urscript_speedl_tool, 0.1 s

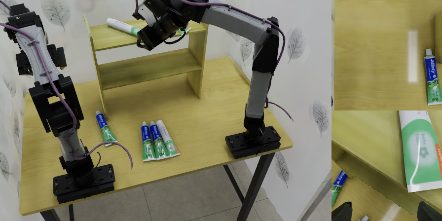R -67 567 869, -55 69 47, 62 -4 78, 51. L -390 628 794, -11 90 42, 96 -2 29, 90. Camera 939, 0 72 69, 100 0 0

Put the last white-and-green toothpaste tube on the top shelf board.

speedl(in_tool([-0.160, -0.028, -0.016, -0.23, -0.16, 0.15]), a=5) # right
rq_move(112) # right
speedl(in_tool([0.000, 0.000, 0.000, 0.00, 0.00, 0.00]), a=5) # left
rq_move(0) # left
